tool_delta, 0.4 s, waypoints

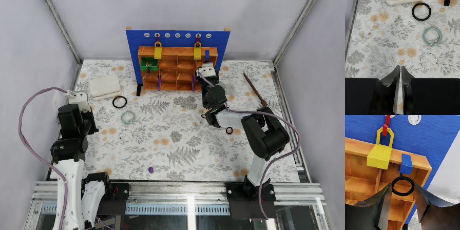R 151 718 657, -5 -27 96, 97 -26 -2, 37. L -317 753 404, -13 56 82, 99 2 15, 4. Camera 981, 0 87 50, 100 0 0

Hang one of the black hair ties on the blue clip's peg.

R500498501501500500486 L500500500500500500499
